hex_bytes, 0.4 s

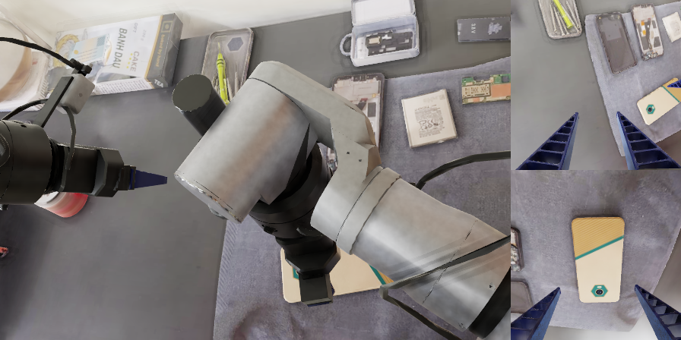R -169 656 213, 0 100 0, 8 0 -100, 99. L -379 577 312, 37 88 29, 89 -25 -37, 52. Camera 722, -33 84 43, 93 37 0

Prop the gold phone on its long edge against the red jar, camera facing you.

82980C95980A80181E16A80080B8027F58057FE7F4
